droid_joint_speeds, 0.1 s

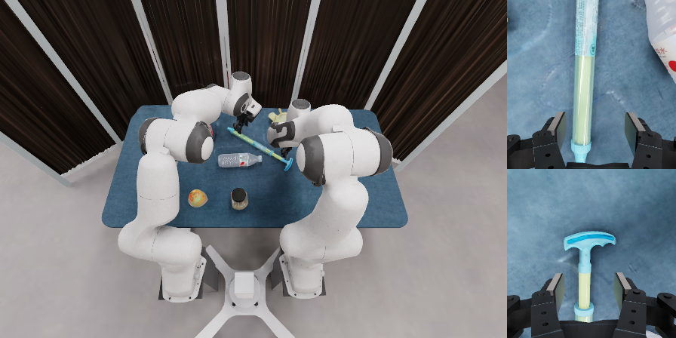R joints -2 8 5 -139 0 148 82, 490 -222 119, 0 2 -100, -83 56 1, 46. L joints -12 36 -11 -95 8 129 52, 634 -5 125, -1 -1 -100, -84 54 0, 52. Camera -193 -18 1162, 49 -3 -87, -2 -100 2

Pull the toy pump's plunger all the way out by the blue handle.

[0.00, 0.05, 0.00, 0.01, -0.01, 0.05, 0.04, 0.46, 0.00, 0.07, -0.01, 0.04, 0.03, 0.03, 0.03, 0.38]
